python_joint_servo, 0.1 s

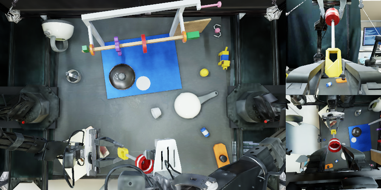R joints 20 9 -37 -8 89 20, -143 -16 377, -3 47 -88, 100 1 -3, 42. L joints -38 7 54 144 87 -162, -146 69 244, 0 -94 34, -100 0 -1, 32. Camera 3 -10 870, 6 1 -100, 0 -100 -1
right.servo_j([0.354, 0.164, -0.638, -0.139, 1.549, 0.347])
right.gripper.move(0.042)
left.servo_j([-0.663, 0.123, 0.938, 2.516, 1.518, -2.826])
left.gripper.move(0.032)

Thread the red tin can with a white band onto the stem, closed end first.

right.servo_j([0.352, 0.181, -0.613, -0.140, 1.522, 0.348])
right.gripper.move(0.030)
left.gripper.move(0.020)
